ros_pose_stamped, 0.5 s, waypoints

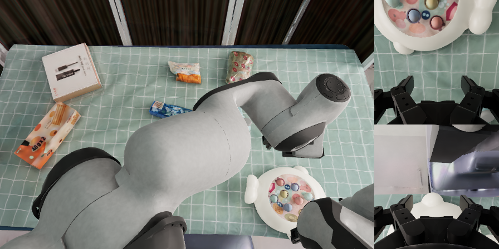R 232 -334 89, -21 13 -97, -3 99 14, 75. L 488 -280 107, -1 -4 -100, 1 100 -4, 75. Camera 209 -5 865, 40 2 -91, 6 -100 0
right_pose: {position: {x: 0.2319, y: -0.3336, z: 0.0886}, orientation: {x: 0.022, y: -0.992, z: -0.067, w: 0.103}}
right_gripper: {position: 0.0751}
left_pose: {position: {x: 0.4880, y: -0.2804, z: 0.1068}, orientation: {x: -0.003, y: -1.000, z: 0.020, w: 0.006}}
left_gripper: {position: 0.0748}

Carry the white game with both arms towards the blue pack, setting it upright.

right_pose: {position: {x: 0.2320, y: -0.3333, z: 0.0889}, orientation: {x: 0.022, y: -0.992, z: -0.068, w: 0.103}}
right_gripper: {position: 0.0747}
left_pose: {position: {x: 0.4586, y: -0.3630, z: 0.0938}, orientation: {x: -0.173, y: -0.985, z: 0.022, w: 0.015}}
left_gripper: {position: 0.0746}
